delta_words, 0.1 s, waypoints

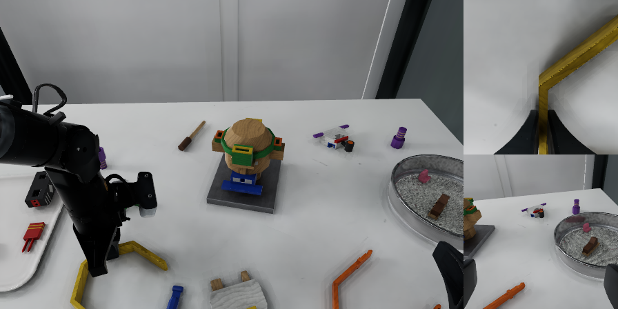R 270 298 179, -1 25 97, 99 13 -2, 100. L -204 453 297, 0 100 0, 31 0 -95, 6. Camera 470, -1 65 76, 100 1 0

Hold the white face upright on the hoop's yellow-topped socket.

R right 0 L up 20 tipaway 1 ccw 6 close 6
